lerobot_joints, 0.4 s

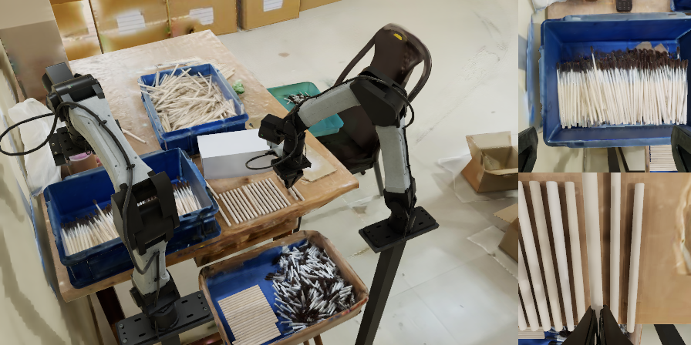R joints 35 108 67 -45 -1 33, 277 -132 45, 5 4 -100, 4 -100 -4, 5. L joints 13 76 98 -84 6 10, 273 373 344, 48 0 -88, 1 -100 0, 98. Camera -587 363 981, 68 -31 -67, -42 -91 0
{"right_j1.pos": 35.1, "right_j2.pos": 107.9, "right_j3.pos": 66.5, "right_j4.pos": -45.0, "right_j5.pos": -0.5, "right_j6.pos": 32.8, "right_grip.pos": 5, "left_j1.pos": 12.9, "left_j2.pos": 76.0, "left_j3.pos": 98.0, "left_j4.pos": -83.7, "left_j5.pos": 6.1, "left_j6.pos": 10.4, "left_grip.pos": 100}

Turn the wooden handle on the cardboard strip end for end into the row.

{"right_j1.pos": 35.7, "right_j2.pos": 110.8, "right_j3.pos": 67.4, "right_j4.pos": -44.4, "right_j5.pos": -0.3, "right_j6.pos": 33.9, "right_grip.pos": 0, "left_j1.pos": 12.9, "left_j2.pos": 76.0, "left_j3.pos": 98.0, "left_j4.pos": -83.7, "left_j5.pos": 6.1, "left_j6.pos": 10.4, "left_grip.pos": 100}
